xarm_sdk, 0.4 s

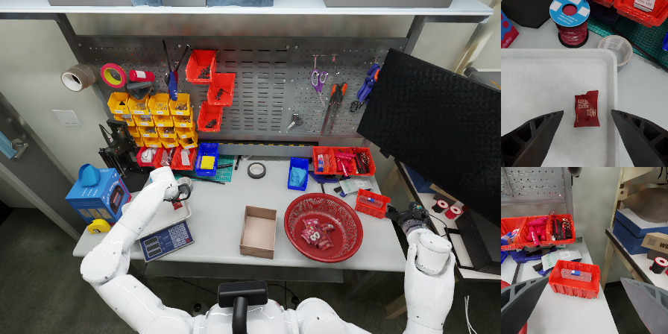R 397 -638 260, 84 -28 -47, -32 -95 0, 77. L 582 320 158, 41 19 -89, 42 -91 0, 52. Camera -126 -18 1120, 67 -3 -74, -6 -100 -2
right.set_servo_cartesian([396.9, -638.5, 260.2, -179.8, -61.8, -18.6])
right.set_gripper_position(850)
left.set_servo_cartesian([581.9, 320.0, 158.4, 179.7, -27.0, 24.8])
left.set_gripper_position(571)

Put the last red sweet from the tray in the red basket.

right.set_servo_cartesian([396.9, -638.6, 260.3, -179.8, -61.8, -18.8])
left.set_servo_cartesian([590.4, 323.4, 102.7, 179.9, -29.8, 27.4])
left.set_gripper_position(573)
